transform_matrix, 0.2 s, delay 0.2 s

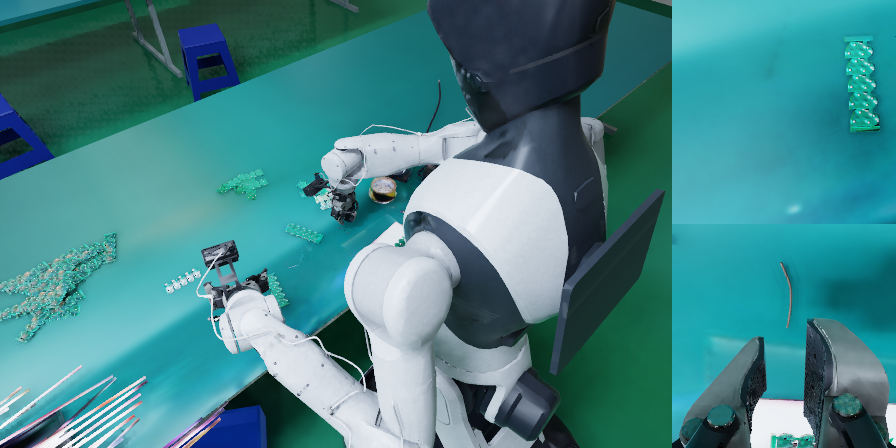R 443 -47 49, 0 0 -100, 18 -98 0, 17. L 357 353 207, 78 -21 -59, -26 -97 -1, 120. Camera -174 501 999, 50 -42 -76, -65 -76 0
right matrix: 0.984 0.179 0.002 0.443 0.179 -0.984 0.003 -0.047 0.003 -0.003 -1.000 0.049; gripper: 0.017
left matrix: 0.566 -0.262 0.781 0.357 -0.160 -0.965 -0.207 0.353 0.808 -0.008 -0.589 0.207; gripper: 0.120

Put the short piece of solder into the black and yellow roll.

right matrix: 0.979 0.203 -0.002 0.445 0.203 -0.979 -0.004 -0.048 -0.003 0.004 -1.000 0.036; gripper: 0.016
